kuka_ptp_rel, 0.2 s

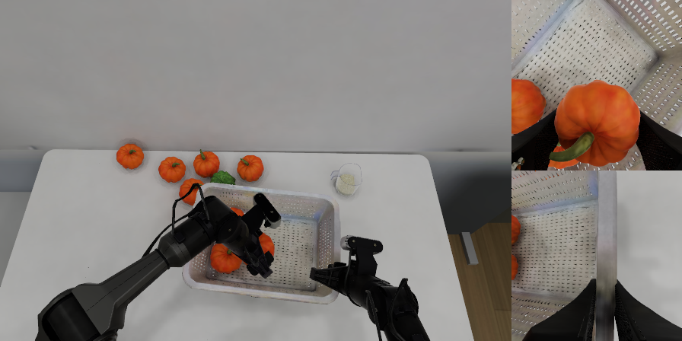R joints 10 66 -39 15 39 9, 263 -224 179, 49 23 -84, -6 -95 -29, 14. L joints -45 112 -99 -12 67 9, 294 -52 186, 5 -32 -95, -80 -59 15, 72. Camera 29 -49 1002, 50 1 -87, 4 -100 2

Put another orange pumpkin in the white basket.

R: GRIP(0.0)
L: PTP_REL {A1 -0.39, A2 2.47, A3 -0.38, A4 -0.76, A5 0.00, A6 0.68}
L: GRIP(31.2)
